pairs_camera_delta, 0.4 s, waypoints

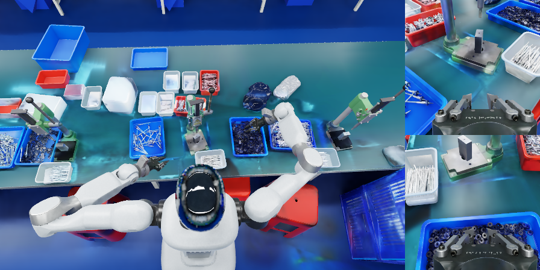R 269 -27 1466, -62 34 71, 4 -88 47, 21. L -215 145 1356, 50 -16 85, 73 61 -31, 27. Camera 1407, 2 -47 -88

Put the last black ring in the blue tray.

done
